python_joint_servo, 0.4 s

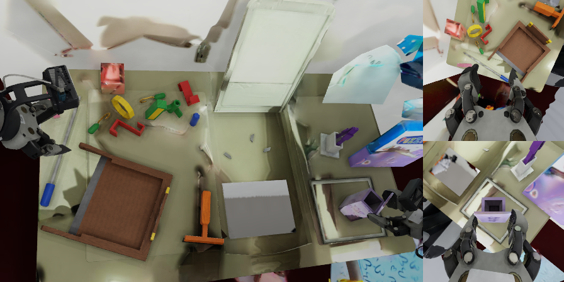R joints 18 24 -45 -103 -43 -35 3, 281 -436 101, 54 45 -71, 64 -77 0, 69. L joints 50 -27 -55 -92 24 -54 -52, 434 292 196, 20 -54 -82, -94 -35 -1, 61. Camera 157 193 866, 35 -26 -90, -10 -97 24
right.servo_j([0.319, 0.422, -0.781, -1.793, -0.752, -0.615, 0.047])
right.gripper.move(0.069)
left.servo_j([0.879, -0.472, -0.967, -1.607, 0.422, -0.942, -0.908])
left.gripper.move(0.061)

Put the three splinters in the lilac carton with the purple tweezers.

right.servo_j([0.245, 0.571, -0.562, -1.856, -0.738, -0.795, 0.149])
left.gripper.move(0.060)
